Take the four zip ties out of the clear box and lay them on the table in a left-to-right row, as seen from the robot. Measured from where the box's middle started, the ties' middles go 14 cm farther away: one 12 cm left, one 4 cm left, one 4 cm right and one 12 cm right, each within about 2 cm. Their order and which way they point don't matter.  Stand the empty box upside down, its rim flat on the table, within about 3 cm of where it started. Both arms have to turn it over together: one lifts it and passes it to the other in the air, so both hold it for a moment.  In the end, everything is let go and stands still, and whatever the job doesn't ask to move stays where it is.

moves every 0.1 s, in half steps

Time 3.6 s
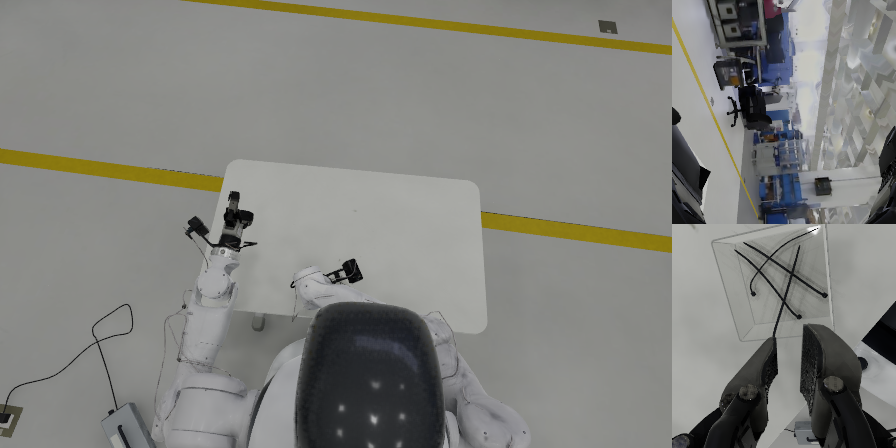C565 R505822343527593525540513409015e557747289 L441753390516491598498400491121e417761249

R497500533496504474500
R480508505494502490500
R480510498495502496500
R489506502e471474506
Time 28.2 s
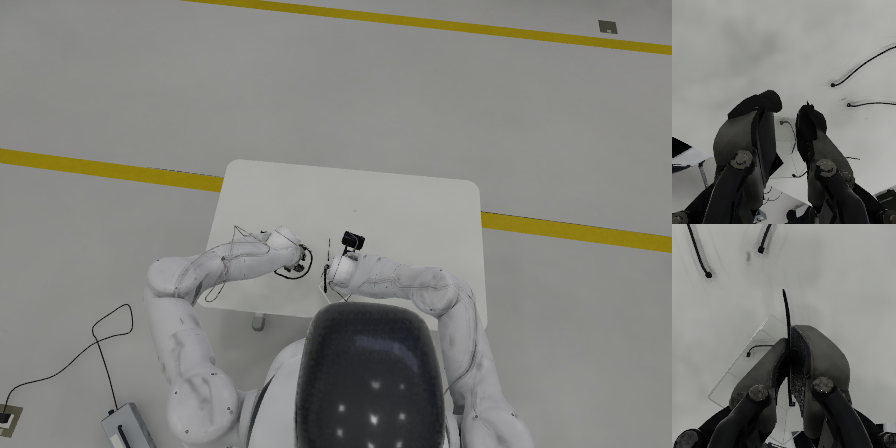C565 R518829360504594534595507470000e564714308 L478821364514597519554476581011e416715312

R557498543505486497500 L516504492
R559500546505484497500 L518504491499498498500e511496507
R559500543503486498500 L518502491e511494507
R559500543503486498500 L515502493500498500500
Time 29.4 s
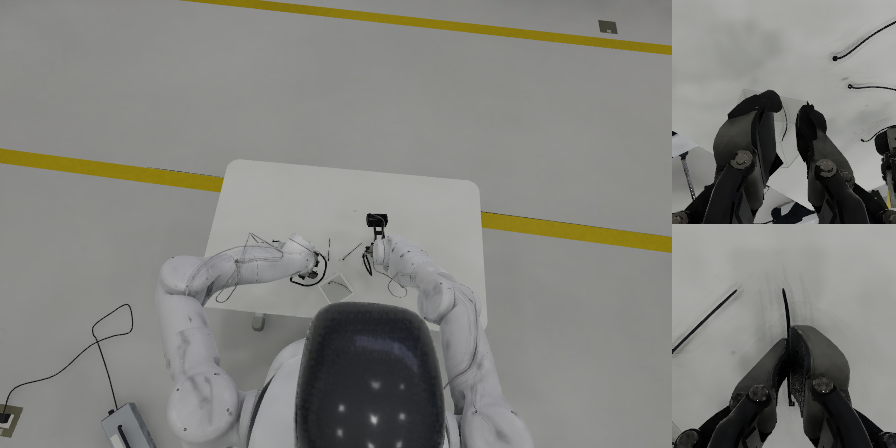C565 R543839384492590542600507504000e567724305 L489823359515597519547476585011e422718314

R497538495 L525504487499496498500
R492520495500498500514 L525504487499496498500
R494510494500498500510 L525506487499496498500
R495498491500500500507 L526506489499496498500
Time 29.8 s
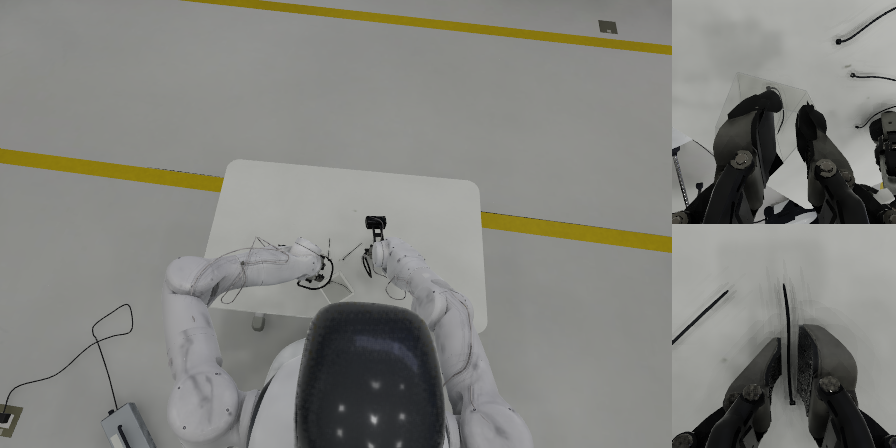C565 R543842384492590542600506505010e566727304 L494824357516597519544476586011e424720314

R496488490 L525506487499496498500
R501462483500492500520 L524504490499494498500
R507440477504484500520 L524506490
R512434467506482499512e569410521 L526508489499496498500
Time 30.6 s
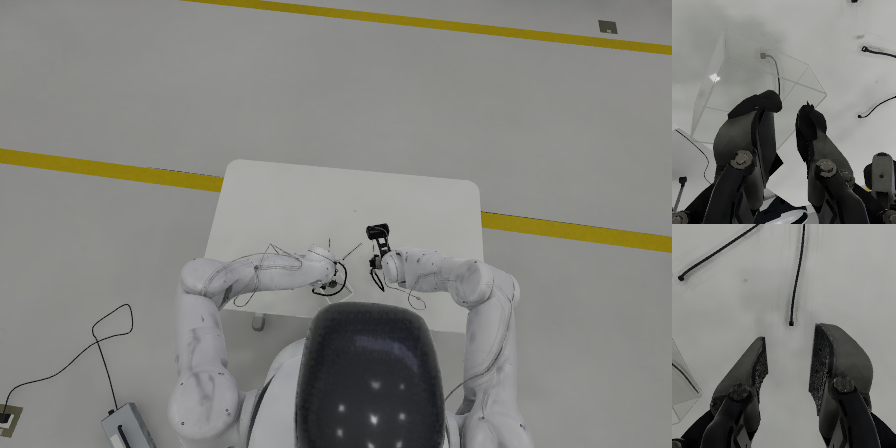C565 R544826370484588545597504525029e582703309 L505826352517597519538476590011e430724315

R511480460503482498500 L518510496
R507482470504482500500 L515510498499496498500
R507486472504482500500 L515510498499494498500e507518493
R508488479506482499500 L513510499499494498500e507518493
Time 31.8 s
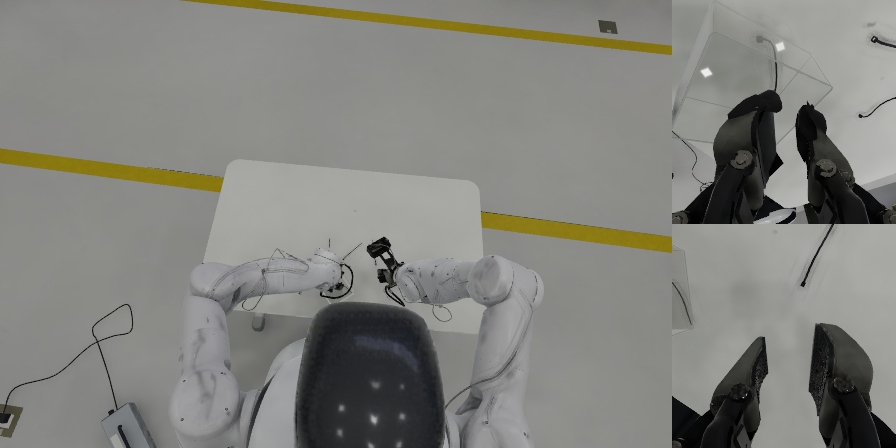C565 R546820360472585545584500554029e588694308 L509829351517597519533476591011e434728314

R501500494
hold
hold
hold
L501522502
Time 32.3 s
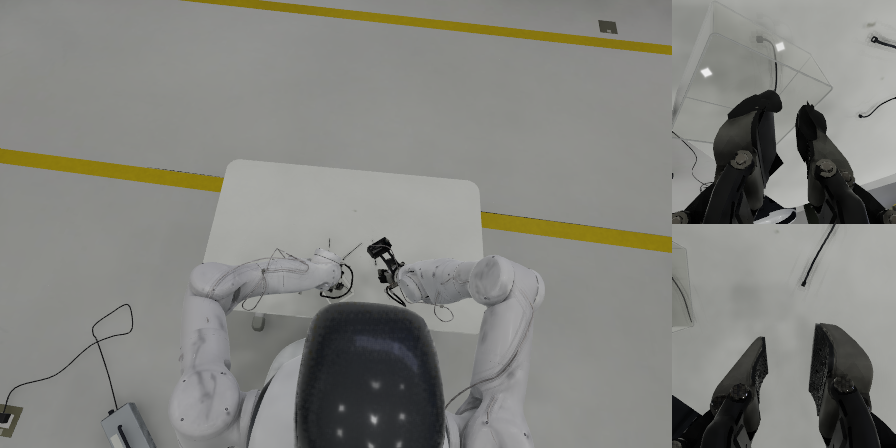C565 R546820360471584545584500555029e588694308 L509830352517597519533476591011e434729314

L502544503
L503554501
L503552501
L501538502
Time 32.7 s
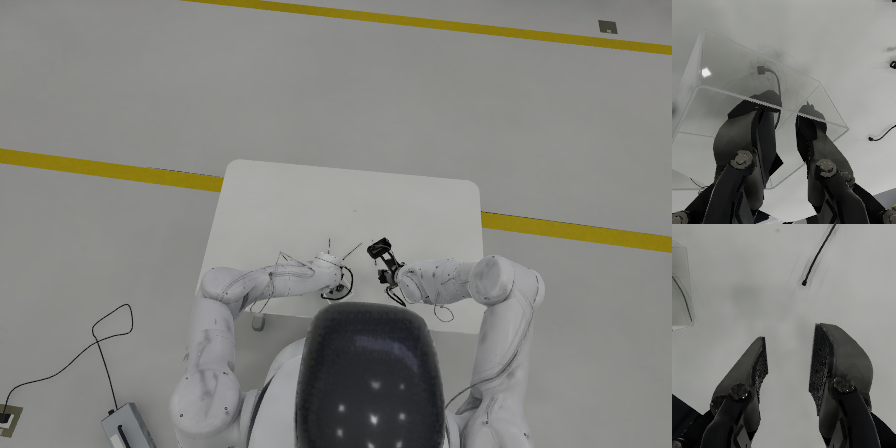C565 R546820360471585545584500555029e588694308 L510839352517597519533476592011e439733312

L500526500
L502518499
L502516499
L502514499
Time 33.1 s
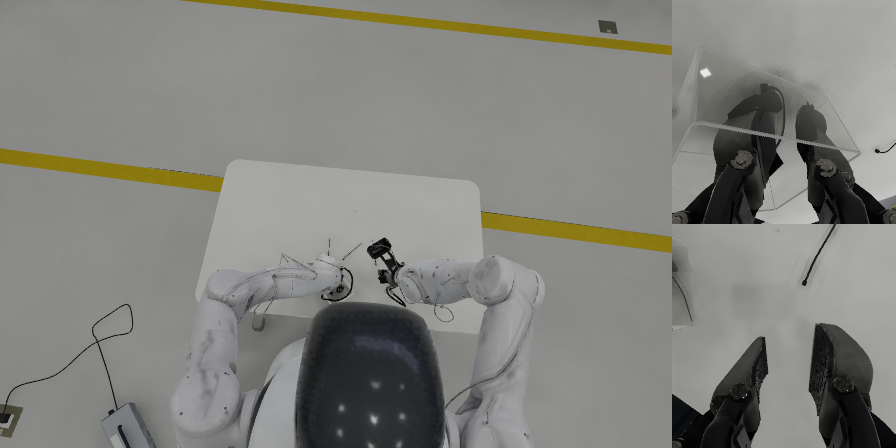C565 R546820360471585545584500555029e588694308 L510843353518597519532476592010e441734311

L499514498
L497512495500502500490
L495512491498502501490
L493508493
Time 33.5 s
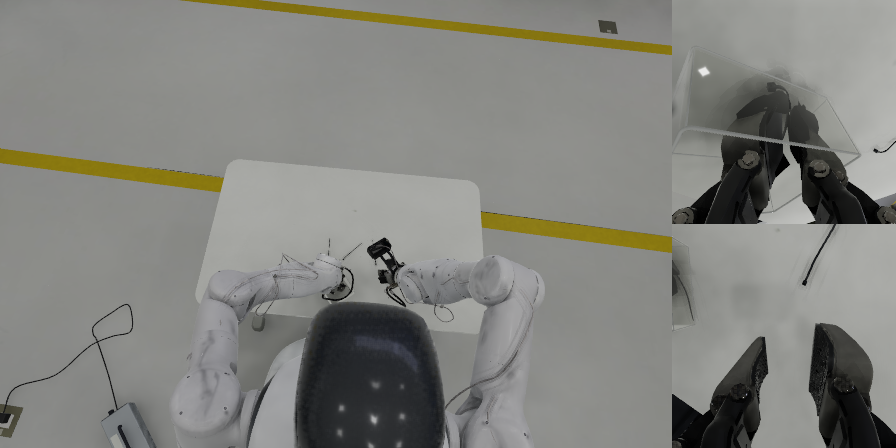C565 R546820359471585545584500555029e588694308 L511843353519596519533476591000e442735311

L493506493
L493506493
L493506493
L494498494
L494490494
L495470496
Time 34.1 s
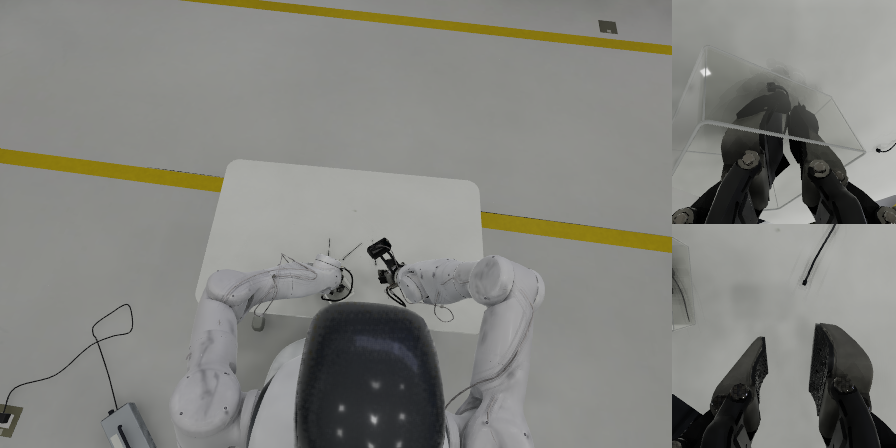C565 R546820359471585545584500555029e588694308 L510842352518597519533476592000e440734312

L499452498e469486503
L501432502e463482504
L503420501
L503446501
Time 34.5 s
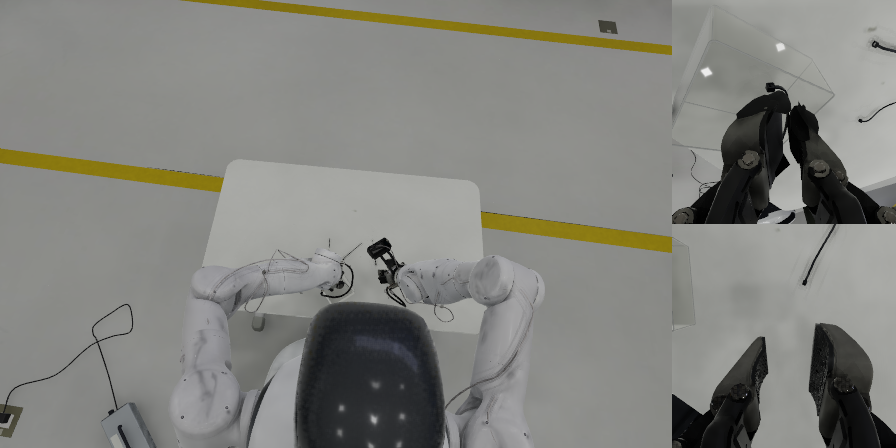C565 R546820359471585545584500555029e588694308 L510830352518597519533477592000e434730313

L504480502
hold
hold
R494500499 L482500516503498501500
R488502496 L464500534507496503500
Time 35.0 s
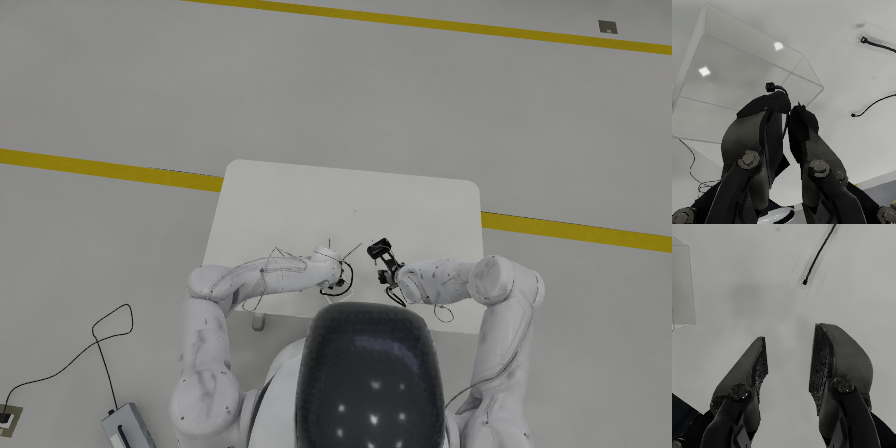C565 R546821359471585545584500555029e588694308 L508828354517596520532475591000e433729313

R484502493 L450498552508494505500
R481502493 L448498557508494502500
R485500495 L455498546506496501500
R485500495 L453500543504496502500
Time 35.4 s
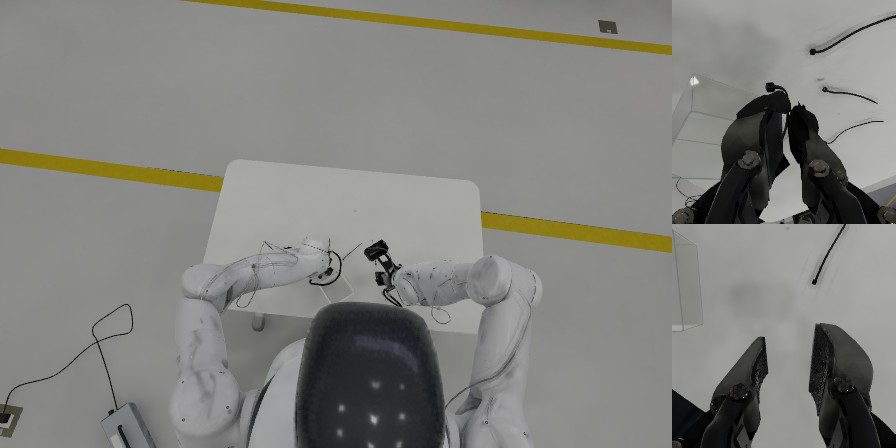C565 R544821358471585545584500555029e587694308 L499828364515596525529472591000e430728313

R482502494 L450498549506496501500
R483502496 L453498545505494504500
R485500495 L454500544505494504500
R485500495 L455500549506496501500e492504495
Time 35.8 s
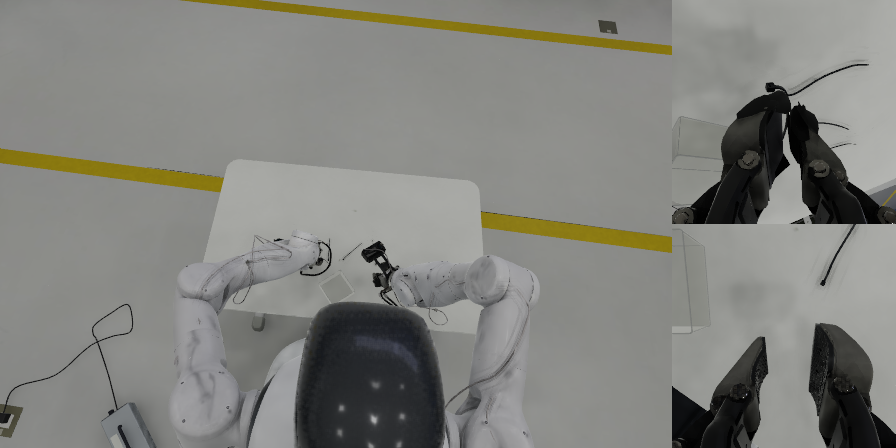C565 R542821357471585545584500555029e586695308 L490828374513595529526468591000e429727313

R485500495 L456500543504496502500e492506495
R483502496 L460516541504494502500
R482502494 L463532544506496501500
R483500496 L470530535504496502500
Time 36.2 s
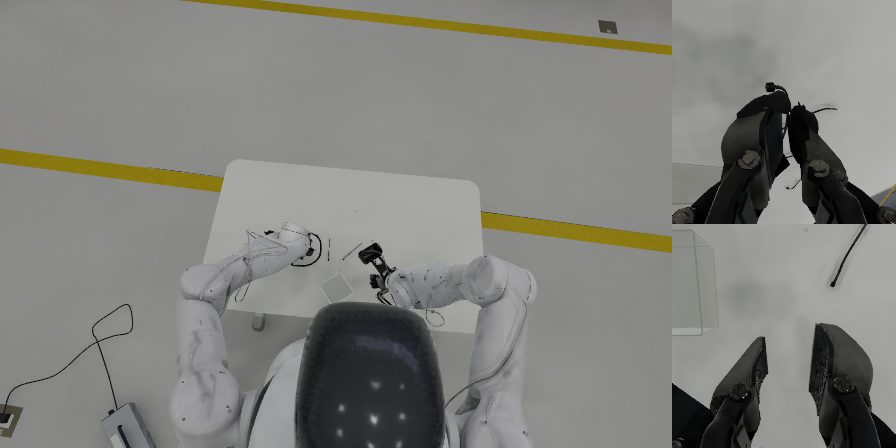C565 R539822356471585545584500555029e585695308 L482832383511594533523466591000e430729312

R482500494 L482540525505494504500
R482502494 L496550521507494503500
R480502491 L500544507
R479502492 L499528503
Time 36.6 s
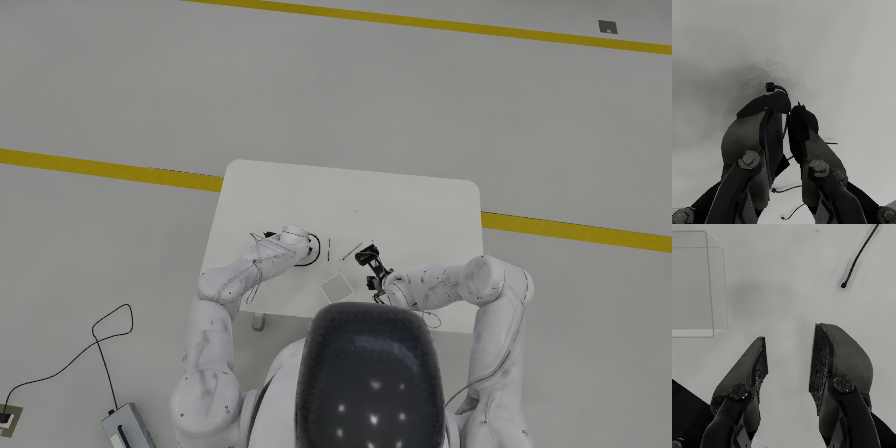C565 R537822355471585545584500555029e584696309 L481840386508593536521463591000e437733312

R479502492 L500512504502500499514
R479502492 L501506502502500499510
R479502492500502500500 L501494497500500500507
R479502492 L501486494
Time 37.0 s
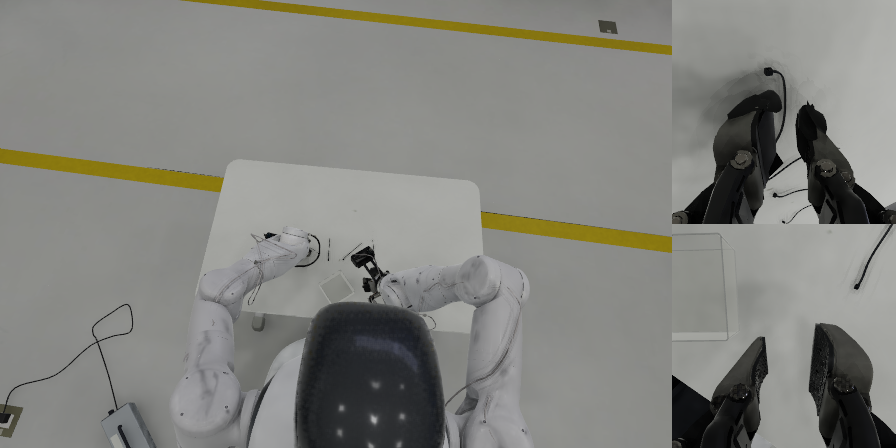C565 R534823353472585545584499554029e583697309 L481840386508593536521463591011e436733311

R478502490 L501460486498502489540
R479502492 L499440475495502477540
R479504492 L495434468495500473540
R480504494 L499436461495500473540
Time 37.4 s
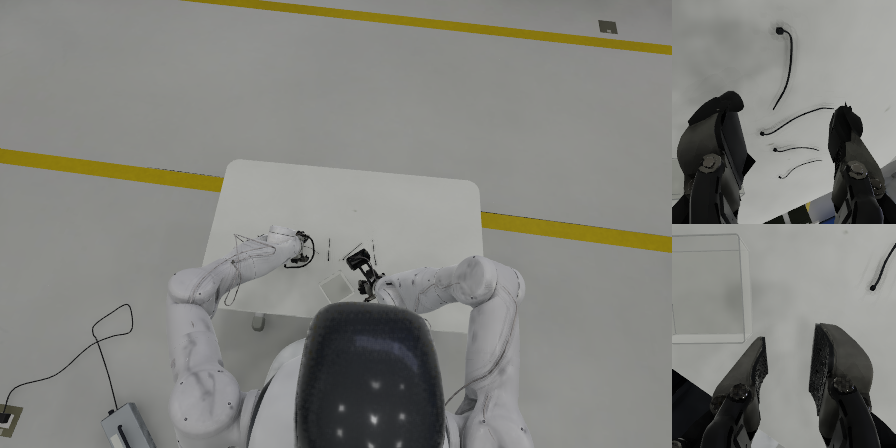C565 R530824351471585545584500554029e581698309 L480830380522592532516464592062e422728309

R480504494 L502442454497502472540e416486462
R479502496 L500444451497502472540e422490456
R479504496 L498452443494500471534
R480504498e497514499 L499452442492500472520
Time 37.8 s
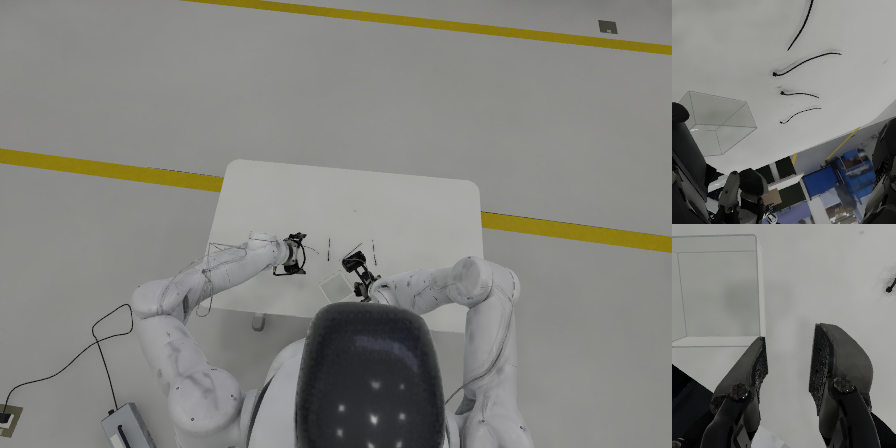C565 R527825350471585545584500554029e579699310 L481819369541586529509465593116e406725301

R480504498e497514499 L499458449493500474507
R482506497 L500462458495500473500
R483506499 L499468463495500473500
R480506498 L497472469495500473500
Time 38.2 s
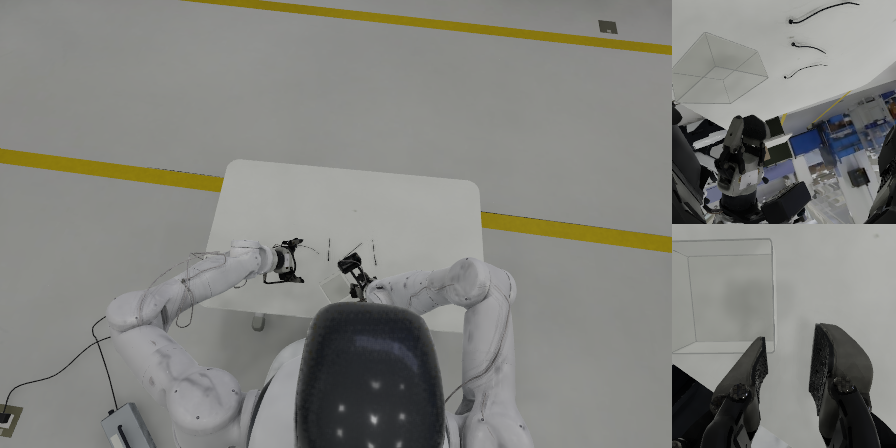C565 R524826349471585545584500554029e578702310 L481811361558578525502468595120e398722294

R481508500 L498478473495500473500
R481508500 L498482478495500473500
R481508500 L496486482493500474500
R484508500 L494488487494500475500
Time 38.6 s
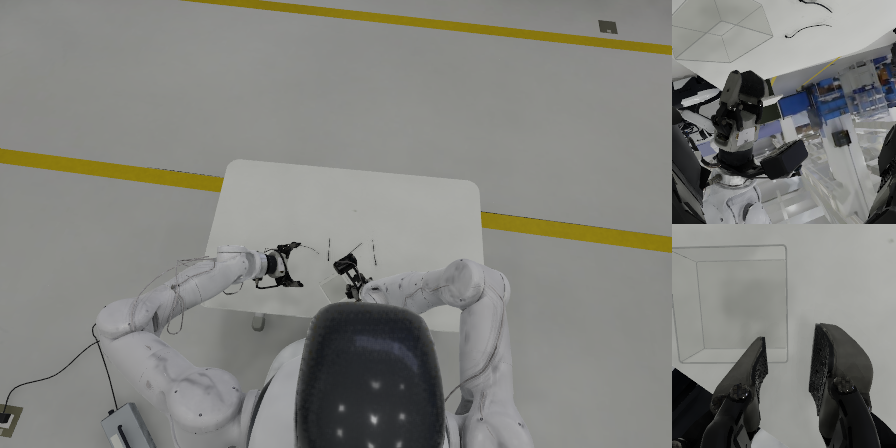C565 R521828349471585545584500554029e576704310 L482806357573565522497471596120e395722291

R489504502 L495496491496500486500
R494502501 L496498490497500488500
R497500502 L500492488496500482500
L496494490495500484500
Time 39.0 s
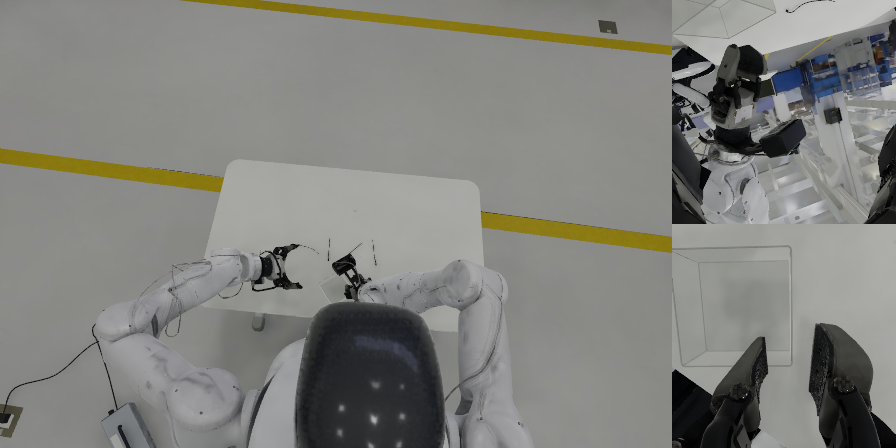C565 R520828349471585545584500554029e576704310 L482805355580556520493475596120e394723289

L496494490496500482500
R497498502 L498490489494500475500
L498498492496500486500
L500504496e500510493
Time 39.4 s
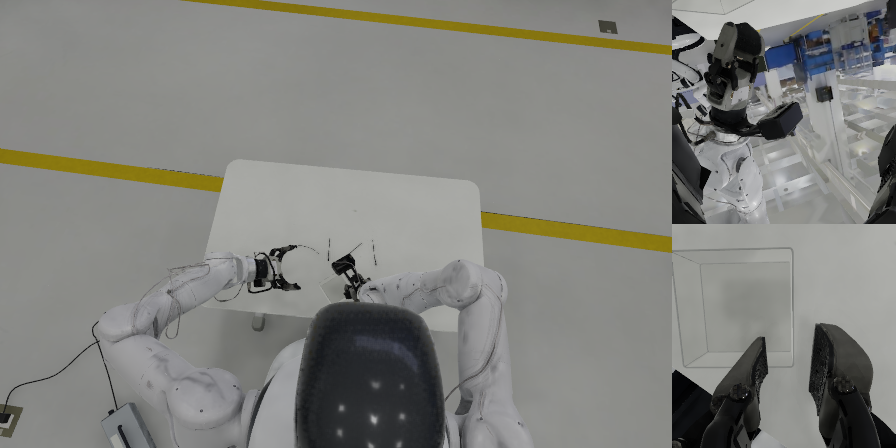C565 R520828349471585545584500554029e575704310 L481803354586547519490478597120e394724288

L502500496e500508493
L502500496
L502502496
L502502496
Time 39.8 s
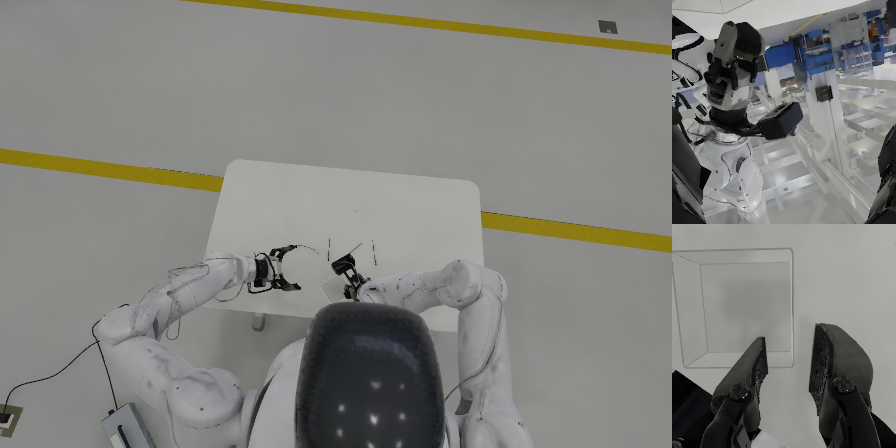C565 R520828349471585545584500554029e575705310 L481803353586547519490478597120e394725288

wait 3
R496514509
R493528519
R490538518
R489542513
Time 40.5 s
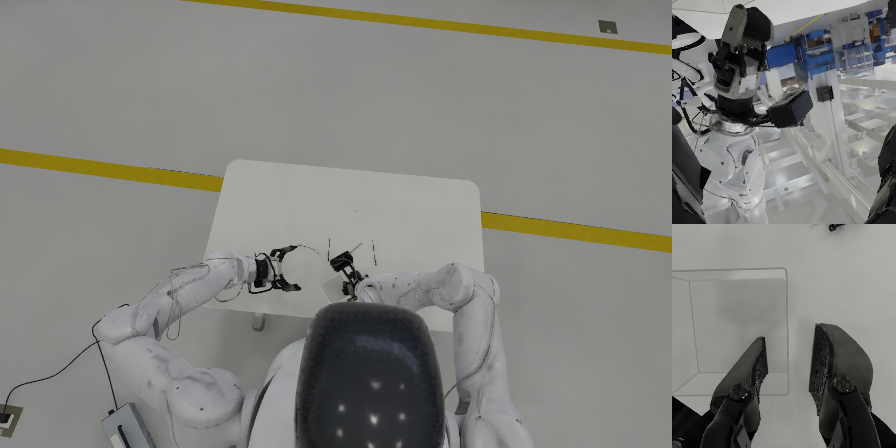C565 R518833354471584546584500554029e573709309 L481803353586547519491478597120e394725288

R492536510 L506496499499500494500
R493530504 L512494497497500488500
R496518500499498498470 L516494495497500488500
R498508497499498498470 L516494495497500488500
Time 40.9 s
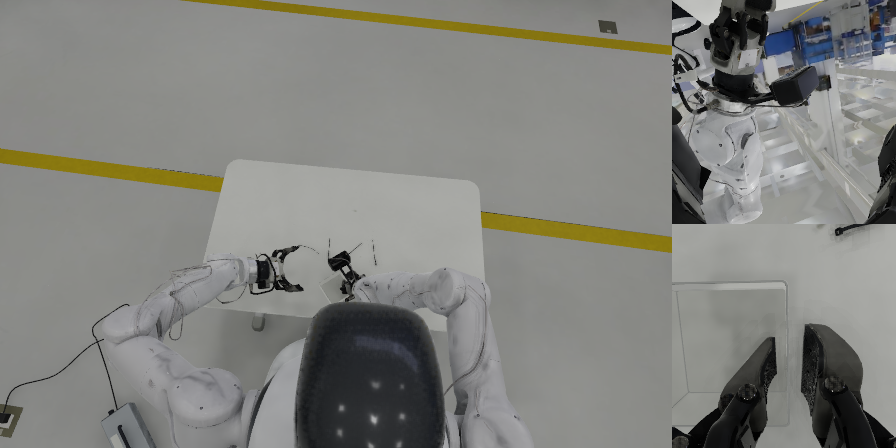C565 R517837355472585545584499554009e570713309 L484802352590541518489480597120e396727288

R500492496500498500483 L517492497497500488500
R501480497 L516494500497500488500
R501474502495504515500 L515494498496500486500
R500470504488508531500 L515494498496500486500
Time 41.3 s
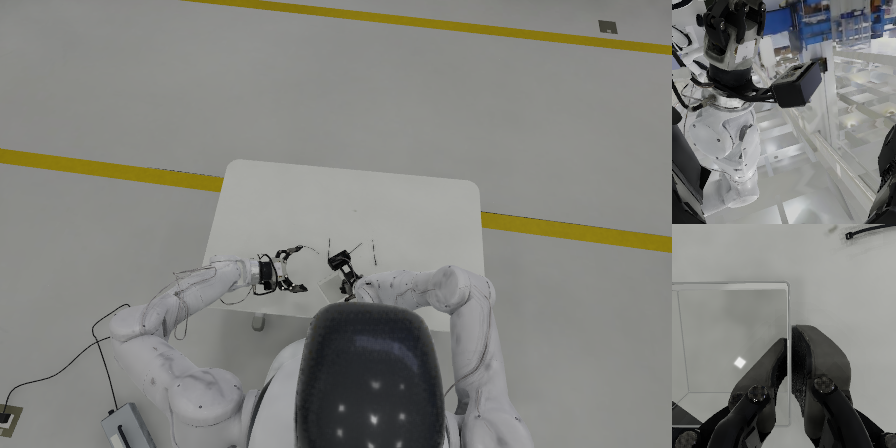C565 R515834354465584542584508554002e573711309 L487800352593532517488483598120e398729289

R507472503487510536499 L517494497497500488500
R508472505487510536498e569506490 L517494497497500488500
R507474503487510536499e566512485 L515494498497500488500
R507476500486512534499 L515494498497500488500
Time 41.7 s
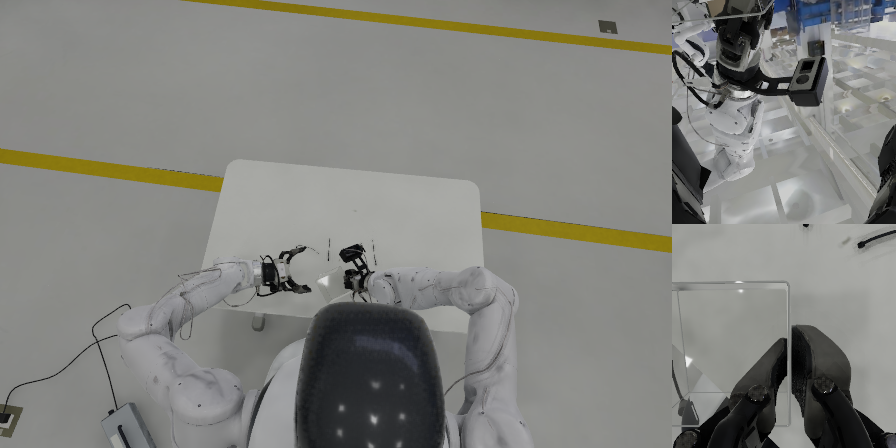C565 R514827354446576537581535547002e585712307 L491799351596524516487486598120e400732290

R506478499486512534499 L517492497497498488500
R504476500485510537499 L517494497496498486500
R506478499484510535498 L515494498496500486500
R507480500486510534498 L515494498497500488500
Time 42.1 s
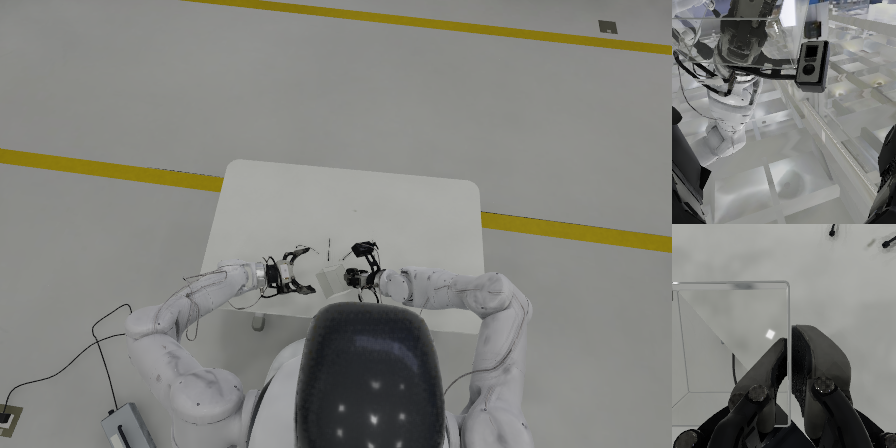C565 R513822354429563533571560537002e593716304 L494797350598515516486490598120e403735290

R502478499487510536498 L515494498497500488500
R502480496486510534499 L515494498497500488500
R502480496484510535499 L515494498497500488500
R501480497484510535499e524542474 L515492498497500488500
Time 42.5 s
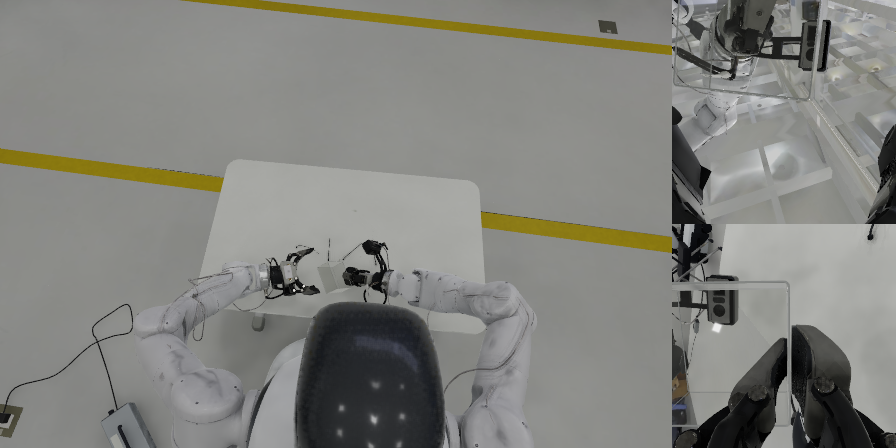C565 R511816353417545532554580526002e598722300 L497796350599507515485493599120e406738291

R502482496486510534499e520544471 L517494497497500488500
R501482494484510535498 L517494497497500488500
R501482494484510535499 L517494497496500486500
R500480496486510534498 L515492498496498486500
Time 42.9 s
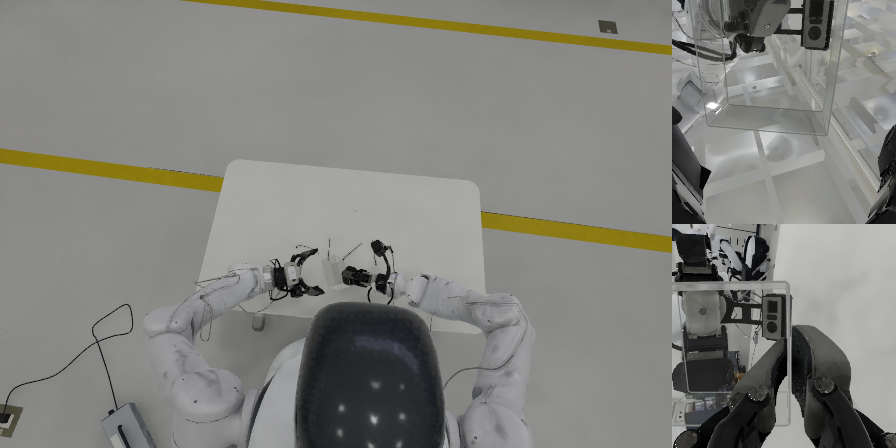C565 R510810352409526534532594514002e600730295 L500794349599498515485497599120e410741291

R500484496487510532499 L513494499497498488500
R500488496489508528498e505548466 L511496498499500491500
R500490496490506522499e507546465 L511498498500500493500
R503492498490508522498 L511496498498500492500
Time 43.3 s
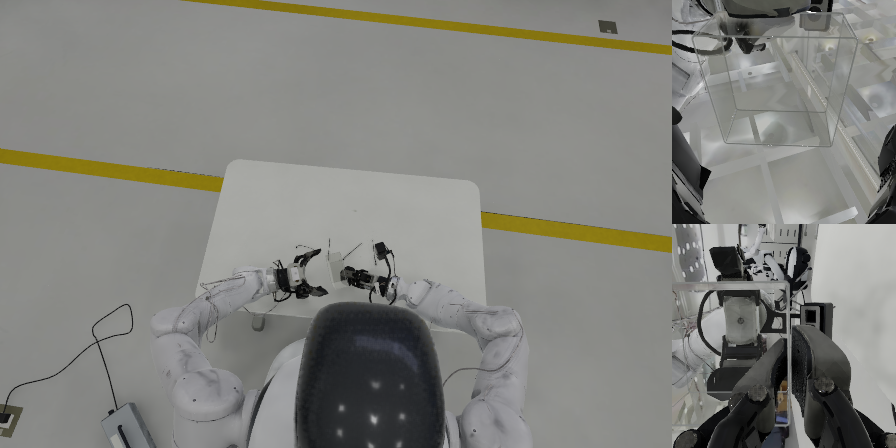C565 R509806352407510536513599506002e600738290 L503793348598491515485499599120e413743292

R503490498492506521498 L509496499498500492500
R500492496491504520498 L507496500498500492500
R497492495493504516498 L506498499
R498496497496502509498e502522480 L504498500
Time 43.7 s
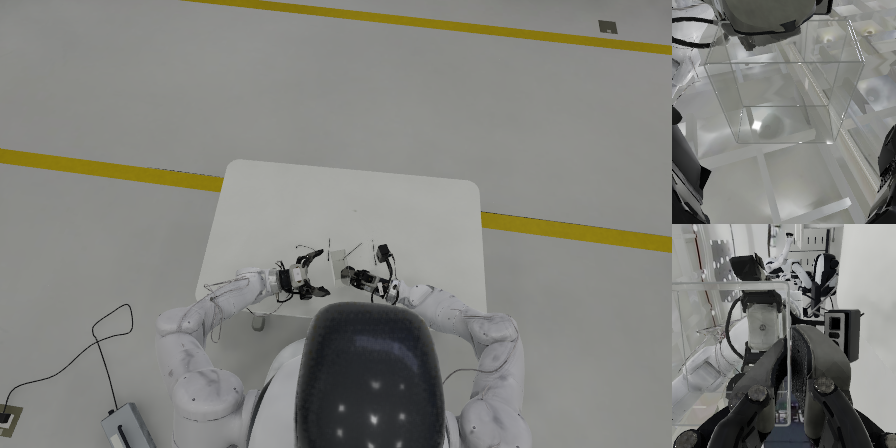C565 R509804352408501538501600501002e599742288 L504792348598487515485501599120e415745292

Re504516483 Le503508493
R504502500 Le503508493
R505506497
R503504498
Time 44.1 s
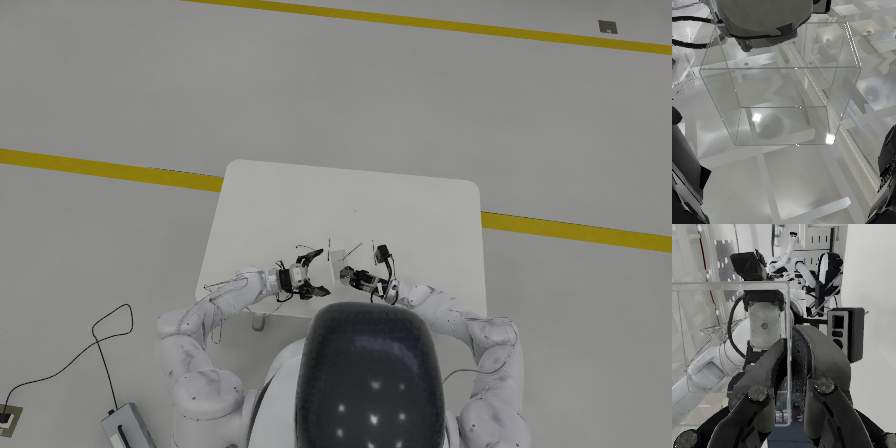C565 R509803352408500539500600500002e599744286 L504792348598487515485501599120e415746291

R503502498
R502502499
hold
L512500500
L521500499
L523498500
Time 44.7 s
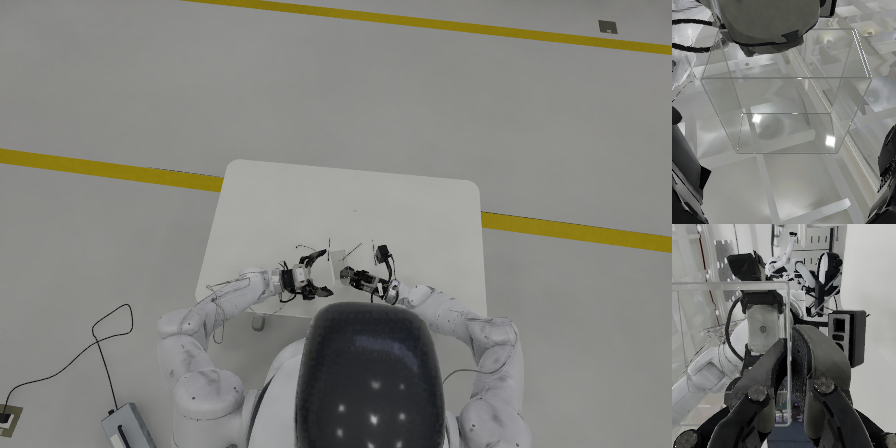C565 R509804352408500539500600500002e599744286 L507792348598487515485502599120e416746291

L518500503
L514500503
L508500505
L508498505
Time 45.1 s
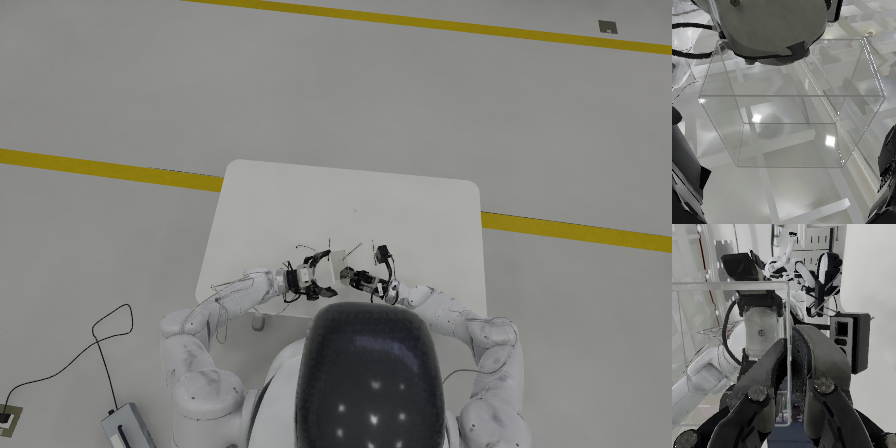C565 R509804351408500539500600500002e599744286 L510792348598487515486502599120e417747291

L510500505
L512498504
L508498505502498499465
L501498506502498499465
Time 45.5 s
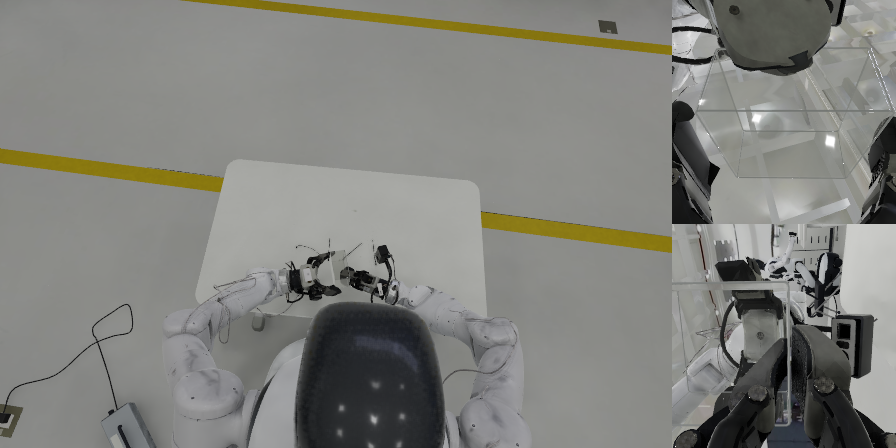C565 R509804351408500539500600500002e599744286 L512792348598487515485502599104e418747292

L499498506502498499477
L499500503502500499486
L499500503502500499487
L498500501502500499487
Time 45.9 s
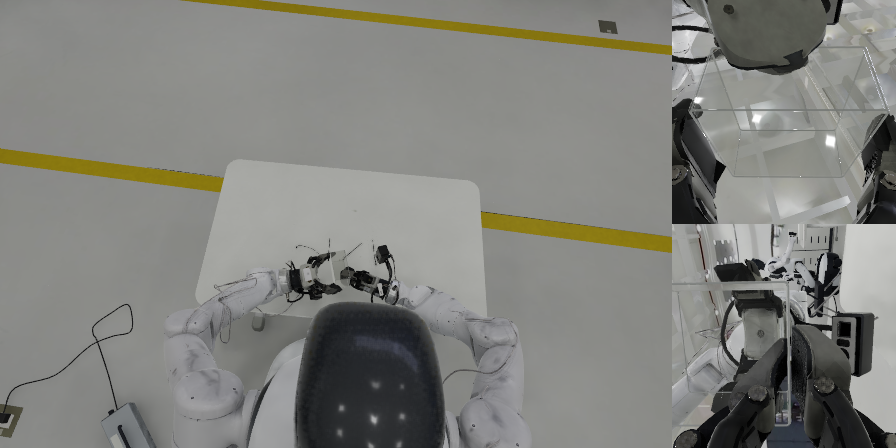C565 R509804351408500539500600500002e599744286 L512792348598486515485501599099e419747292

hold
hold
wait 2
R501500502500500500529
R501500502500500500529
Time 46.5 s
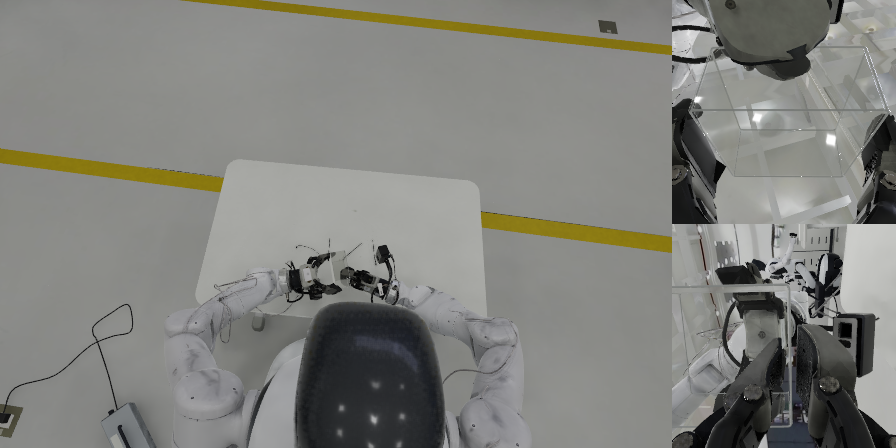C565 R509804352408500539500600500017e599744286 L512792348598486515485501599099e419747292

R500500500502500499520
hold
R498500497
hold
